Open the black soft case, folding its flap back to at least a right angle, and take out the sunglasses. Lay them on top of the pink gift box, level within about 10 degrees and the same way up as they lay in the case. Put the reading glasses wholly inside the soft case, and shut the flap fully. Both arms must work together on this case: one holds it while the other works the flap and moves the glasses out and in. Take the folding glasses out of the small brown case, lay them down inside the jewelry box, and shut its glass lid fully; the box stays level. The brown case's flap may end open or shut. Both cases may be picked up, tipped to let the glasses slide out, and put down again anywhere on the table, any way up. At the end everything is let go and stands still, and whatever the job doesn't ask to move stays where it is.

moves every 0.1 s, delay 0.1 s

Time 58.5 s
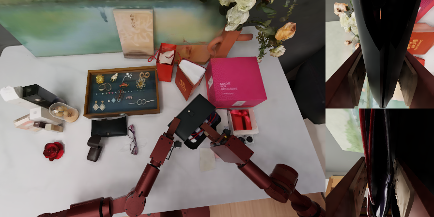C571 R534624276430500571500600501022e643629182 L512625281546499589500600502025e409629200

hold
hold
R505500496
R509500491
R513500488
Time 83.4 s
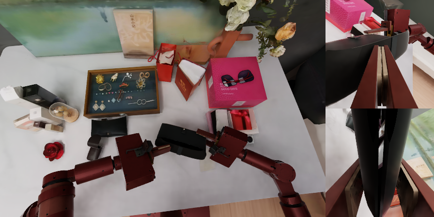C571 R531636271412514545513415551025e618636171 L505618259590533529541459419000e397630192

R498496497511500497490 L502502513510499497500
R498497496511500497490 L502505514510500497500
R498498497509500498490 L502507511509500498500
R498498497508500499490 L501508508507500498500
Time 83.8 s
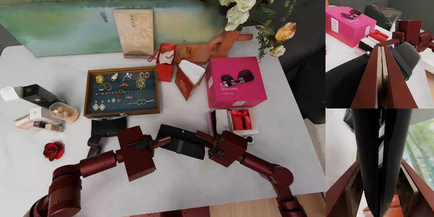C571 R530635269412511546509408539025e617636169 L505619265591524534540469414000e397631190

R498498498507500499490 L500507505506500498500
R499499499505501499490 L500507503505500499500
R500499499503501499490 L500505502
Re505500501 L500503501501500499500
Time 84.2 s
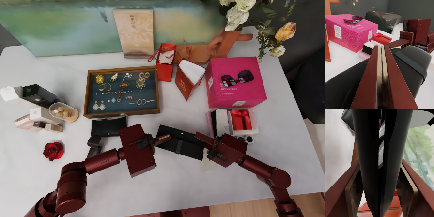C571 R529634268412509547507405530025e616637167 L505622267591519535539476411000e395630189

Re506500502 L500504500
L500507499
L500509499
L500510499
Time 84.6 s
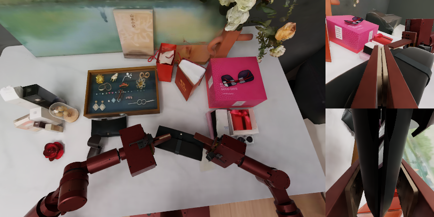C571 R528634268412508547507405530025e617637167 L505624267592518536539476411000e394630188

L500509499
L500507499
L500505499
L500502499
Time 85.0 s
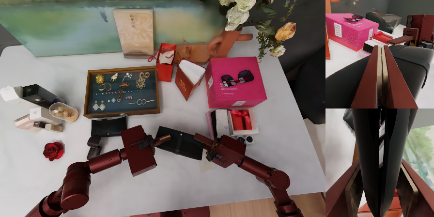C571 R528635267412509547506405530025e617636167 L505626267592517536539476411000e393630187

hold
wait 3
L496498499
L492493499
L484488499500499501500
